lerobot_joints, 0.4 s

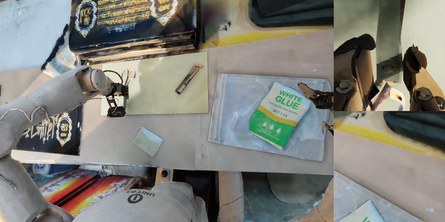R joints -88 -56 130 -107 -29 -40 55, 455 -442 237, 89 37 -27, 39 -92 2, 120. L joints -32 -68 67 -83 112 -20 37, 452 264 40, -1 2 -100, -8 100 2, 23. Camera 300 -199 818, 8 30 -95, 3 -95 -30
{"right_j1.pos": -88.4, "right_j2.pos": -55.5, "right_j3.pos": 129.9, "right_j4.pos": -106.8, "right_j5.pos": -28.9, "right_j6.pos": -40.0, "right_j7.pos": 54.8, "right_grip.pos": 100, "left_j1.pos": -31.8, "left_j2.pos": -68.1, "left_j3.pos": 67.2, "left_j4.pos": -83.4, "left_j5.pos": 111.9, "left_j6.pos": -19.6, "left_j7.pos": 36.6, "left_grip.pos": 19}

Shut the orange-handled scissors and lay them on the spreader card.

{"right_j1.pos": -88.4, "right_j2.pos": -55.5, "right_j3.pos": 129.9, "right_j4.pos": -106.8, "right_j5.pos": -28.9, "right_j6.pos": -40.0, "right_j7.pos": 54.8, "right_grip.pos": 100, "left_j1.pos": -37.2, "left_j2.pos": -65.3, "left_j3.pos": 63.3, "left_j4.pos": -95.9, "left_j5.pos": 100.3, "left_j6.pos": -32.1, "left_j7.pos": 26.5, "left_grip.pos": 0}
